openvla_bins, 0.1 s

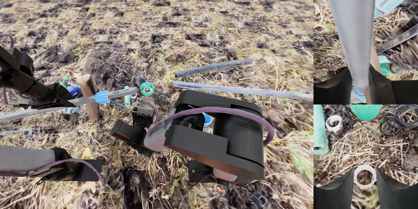R -62 42 606, 2 -64 77, 99 13 9, 33. L -343 -5 525, 21 44 87, -15 -87 47, 23. Camera 818, -1 -48 -88

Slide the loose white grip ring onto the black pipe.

130 125 121 128 113 141 75 128 128 128 128 128 128 34
